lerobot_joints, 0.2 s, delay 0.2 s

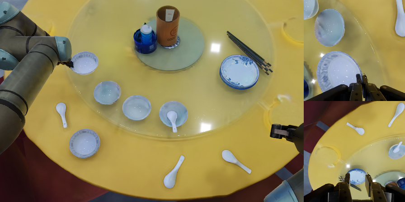R joints 45 -127 111 -96 -69 -41, 380 -302 421, 50 2 -87, -3 100 0, 30. L joints 102 -65 90 -121 -112 -10, 634 413 147, 16 -35 -92, -33 86 -38, 4. Camera 84 -37 1003, 47 10 -88, 21 -98 0
{"right_j1.pos": 45.5, "right_j2.pos": -127.1, "right_j3.pos": 110.7, "right_j4.pos": -96.1, "right_j5.pos": -69.4, "right_j6.pos": -41.0, "right_grip.pos": 35, "left_j1.pos": 101.6, "left_j2.pos": -65.2, "left_j3.pos": 90.5, "left_j4.pos": -121.0, "left_j5.pos": -112.5, "left_j6.pos": -10.3, "left_grip.pos": 5}

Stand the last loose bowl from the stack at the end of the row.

{"right_j1.pos": 45.5, "right_j2.pos": -127.1, "right_j3.pos": 110.7, "right_j4.pos": -96.1, "right_j5.pos": -69.4, "right_j6.pos": -41.0, "right_grip.pos": 34, "left_j1.pos": 101.7, "left_j2.pos": -63.6, "left_j3.pos": 90.7, "left_j4.pos": -123.0, "left_j5.pos": -112.6, "left_j6.pos": -11.3, "left_grip.pos": 0}
